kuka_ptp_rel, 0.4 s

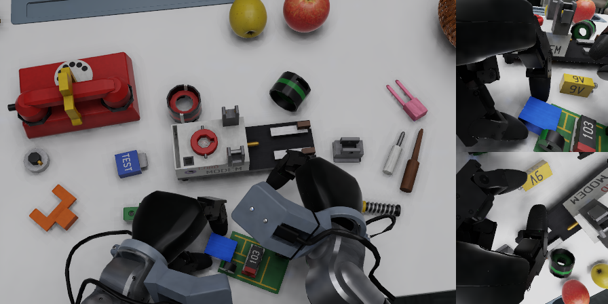R joints 0 -11 37 -22 -42 60 -1, 242 -47 51, 8 52 -85, 99 -17 -1, 30, tips 4 65 128, 3 102 123, -41 42 60. L joints 4 33 -35 -7 43 4 5, 195 39 15, -12 -40 -91, -82 56 -14, 30, tips 5 -65 119, 1 -109 126, -40 -49 61. Camera 54 30 776, 34 -3 -94, -8 -100 0

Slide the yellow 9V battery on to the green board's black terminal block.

R: PTP_REL {A1 0.40, A2 1.40, A3 0.35, A4 1.73, A5 -0.28, A6 -0.44, A7 -2.12}
R: GRIP(36.4)
L: GRIP(14.3)
